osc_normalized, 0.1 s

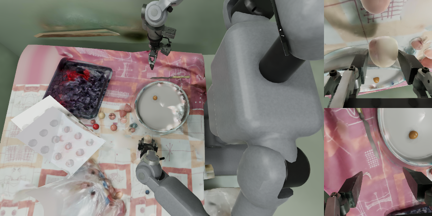R 298 -316 141, 8 21 -97, 23 95 22, 66. L 333 78 56, 8 -51 -86, 97 -15 17, 44. Camera 261 208 1064, 0 -29 -96, -100 1 0

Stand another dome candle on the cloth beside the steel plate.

[0.000, 0.000, 0.000, 0.000, 0.000, 0.000, -0.53, 0.003, 0.010, -0.022, 0.006, 0.028, 0.012, 1.00]
